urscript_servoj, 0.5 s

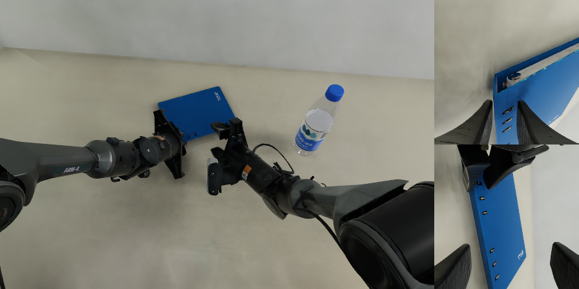R joints 30 121 -51 -13 -46 -68, 417 -6 78, 71 61 -36, 44 3 90, 63. L joints -31 120 -60 -55 -12 -79, 437 91 26, 64 -18 -74, 75 36 56, 19. Camera 87 -39 622, 50 5 -86, 10 -100 0
servoj([0.5190, 2.1119, -0.8842, -0.2290, -0.8071, -1.1894]) # right
rq_move(93) # right
servoj([-0.5489, 2.0958, -1.0514, -0.9639, -0.2057, -1.3717]) # left
rq_move(205) # left

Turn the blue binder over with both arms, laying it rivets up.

rq_move(97) # right
servoj([-0.5363, 2.1165, -1.0338, -0.9550, -0.1976, -1.4041]) # left
rq_move(236) # left
